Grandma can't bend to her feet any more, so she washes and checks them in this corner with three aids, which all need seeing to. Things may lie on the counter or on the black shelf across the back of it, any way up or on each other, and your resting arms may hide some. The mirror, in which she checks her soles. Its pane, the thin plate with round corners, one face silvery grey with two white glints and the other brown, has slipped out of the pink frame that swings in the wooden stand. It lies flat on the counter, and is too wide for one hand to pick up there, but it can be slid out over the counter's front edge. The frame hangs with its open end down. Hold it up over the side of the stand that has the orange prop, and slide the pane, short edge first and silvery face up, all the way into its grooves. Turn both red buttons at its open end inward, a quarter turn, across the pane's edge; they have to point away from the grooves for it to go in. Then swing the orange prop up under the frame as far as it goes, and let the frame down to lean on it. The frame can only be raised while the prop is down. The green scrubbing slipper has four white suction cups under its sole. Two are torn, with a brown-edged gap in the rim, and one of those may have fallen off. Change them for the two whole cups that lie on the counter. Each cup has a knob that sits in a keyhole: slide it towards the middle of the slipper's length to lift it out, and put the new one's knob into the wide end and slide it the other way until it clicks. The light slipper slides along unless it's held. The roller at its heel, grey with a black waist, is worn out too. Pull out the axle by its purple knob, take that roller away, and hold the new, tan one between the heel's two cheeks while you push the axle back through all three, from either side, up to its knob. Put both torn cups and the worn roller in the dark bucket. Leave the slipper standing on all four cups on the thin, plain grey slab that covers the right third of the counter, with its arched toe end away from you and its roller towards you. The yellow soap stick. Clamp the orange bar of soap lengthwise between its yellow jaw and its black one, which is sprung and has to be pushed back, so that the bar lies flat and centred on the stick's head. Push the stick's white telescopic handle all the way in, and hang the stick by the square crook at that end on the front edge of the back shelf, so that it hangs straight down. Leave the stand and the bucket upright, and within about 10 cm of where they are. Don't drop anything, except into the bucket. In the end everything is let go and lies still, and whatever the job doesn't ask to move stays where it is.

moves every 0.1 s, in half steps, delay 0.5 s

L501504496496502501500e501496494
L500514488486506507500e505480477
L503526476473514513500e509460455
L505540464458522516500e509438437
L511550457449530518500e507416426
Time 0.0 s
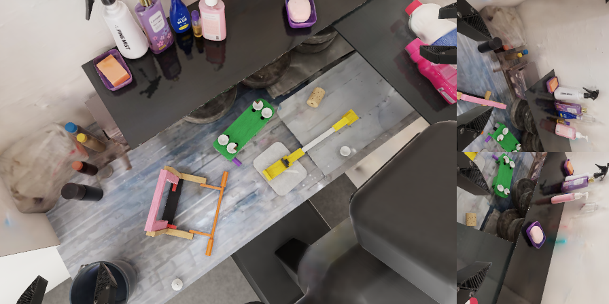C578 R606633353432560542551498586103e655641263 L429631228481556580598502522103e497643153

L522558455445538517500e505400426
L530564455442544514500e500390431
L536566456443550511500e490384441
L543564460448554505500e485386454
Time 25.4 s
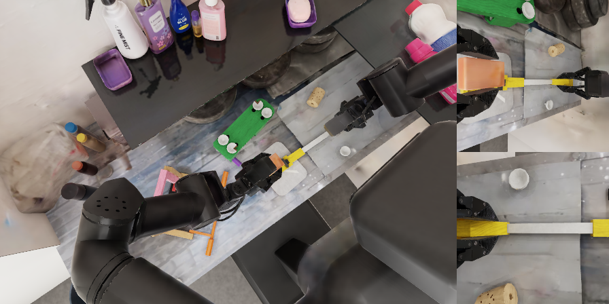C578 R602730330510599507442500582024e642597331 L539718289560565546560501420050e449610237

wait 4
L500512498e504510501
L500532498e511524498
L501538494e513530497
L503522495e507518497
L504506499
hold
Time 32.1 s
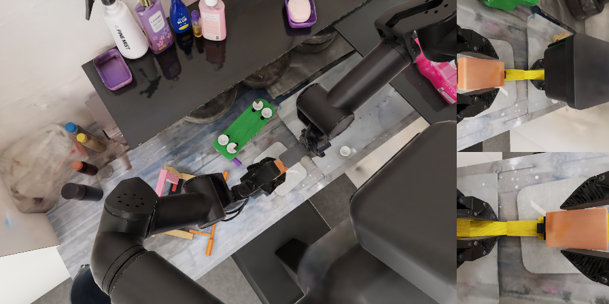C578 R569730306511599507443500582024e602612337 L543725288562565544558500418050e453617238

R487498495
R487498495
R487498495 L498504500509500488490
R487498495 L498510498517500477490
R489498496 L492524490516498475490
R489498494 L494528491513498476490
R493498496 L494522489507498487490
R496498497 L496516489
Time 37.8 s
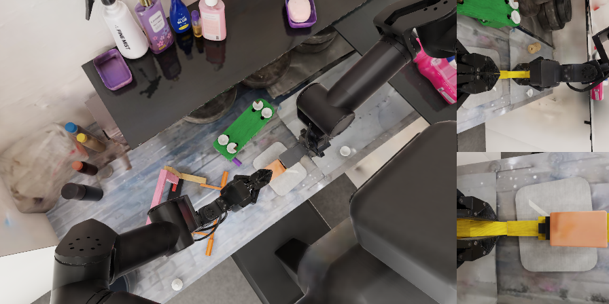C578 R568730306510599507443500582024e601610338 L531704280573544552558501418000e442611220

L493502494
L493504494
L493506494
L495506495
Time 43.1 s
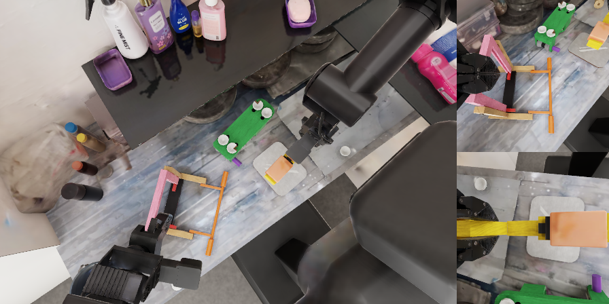C578 R564707310508599508425501566024e599589341 L459678246508591541482542411000e464587142

hold
hold
hold
hold
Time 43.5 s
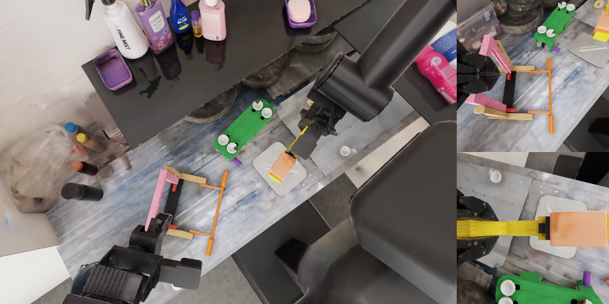C578 R561700314507599510418500557024e599578341 L459678246508591541482542411000e464587142

hold
R498500500e502500500
R492502498500500502490e500502500
R482504496497498504490e500504500
R473506494497494505490e498506500
R465506493498492508490e496510501
R459508489498492510490e496512501
R452508486496490511490e496514501
R446510483495488513490e494516501
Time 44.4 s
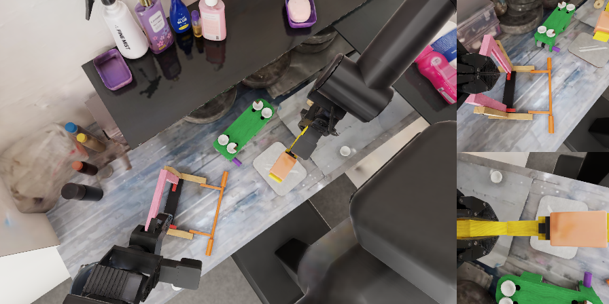C578 R561700314507599510418500557024e598578341 L459678246508591541482542411000e464587142

R441508481495486513490e492520500
R437508479495484513490e492524500
R432506474497482516490e490526500
R431504469496480518490e490528500
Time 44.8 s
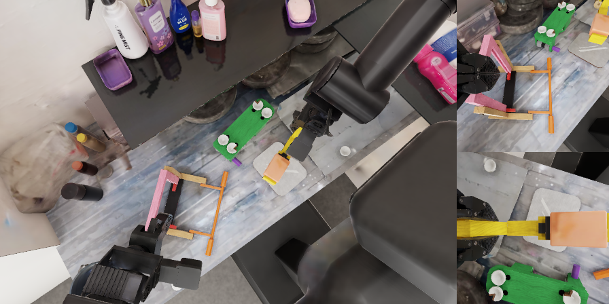C578 R554701313500600510415495552024e597580341 L459678246508591541482542411000e464587142

R428502464494478517490e490530498
R426500464496478518490e488532498
R423498459498478518490e486534497
R425496456498476518490e487536495
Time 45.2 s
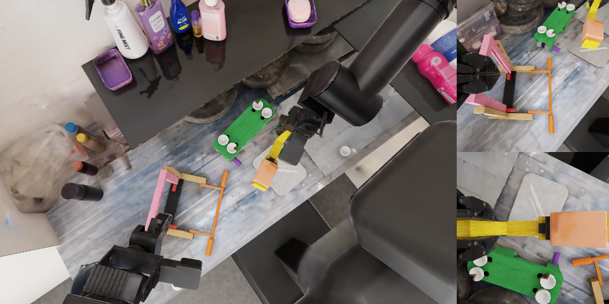C578 R541703310489599507410487543024e596584341 L459678246508591541482542411000e464587142

R426492452498474520490e491536496
R428490452498472518490e491538494
R431488451500472518490e489540492
R433486451504472519490e489542492
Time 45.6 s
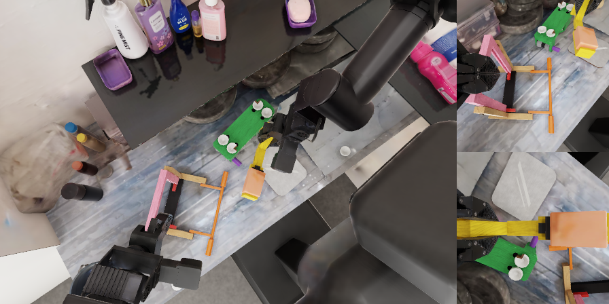C578 R526702304476597503407476528024e594590341 L459678246508591541482542411000e464587142

R437484448506472520490e490544490
R439482448506472520490e492544488
R443480451508472520490e493544486
R448480454512472519490e493544486
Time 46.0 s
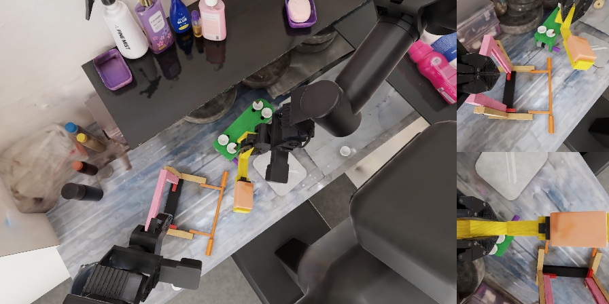C578 R511700296463593498408463510024e592597340 L459678246508591541482542411000e464587142

R452480457514474519490e493546484
R455480460516476520490e493546482
R458480467519478518490e496546481
R461480469521480517490e496546479
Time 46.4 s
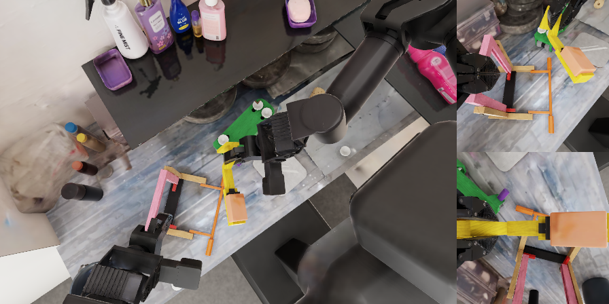C578 R498696287450587494414450488024e590605338 L459678246508591541482542411000e464587142

R462480476523482519490e497546477
R465480480525484519490e499544477
R468482487527488518490e499544475
R469480493527490516490e499544473
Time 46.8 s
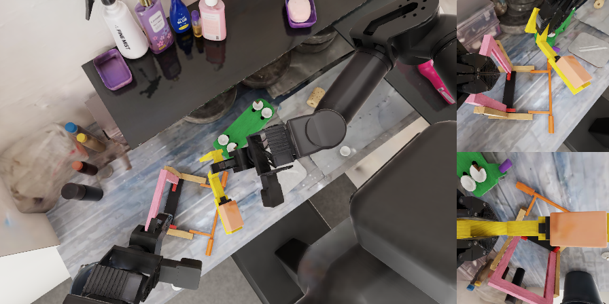C578 R488691280439579495427442465024e589613335 L459678246508591541482542411000e464587142

R472480498529492516490e501542474
R474478507531498517490e502542472
R478478510532500515490e502542470
R479476512532502515490e502540470
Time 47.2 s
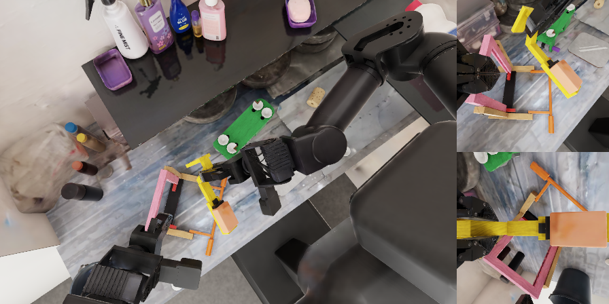C578 R480687276429571501440441445024e588622331 L459678246508591541482542411000e464587142

R482474519532506515490e504536470
R485476521532508515490e504536470
R488474526532510515490e507534469
R494474529530512512490e508532469
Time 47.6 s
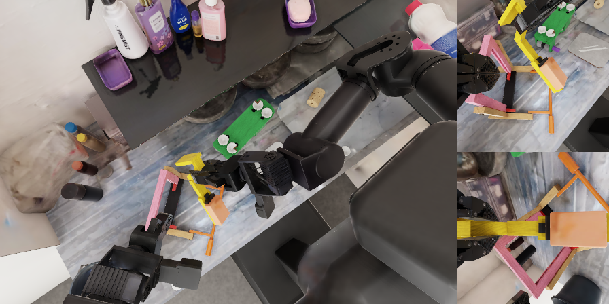C578 R474682277421560513450450429024e588630325 L459678246508591541482542411000e464587142

R498472530530514512490e508530469
R502470531528516512490e508528471
R506470530527516510490e508526471
R510470531527516510490e508526471
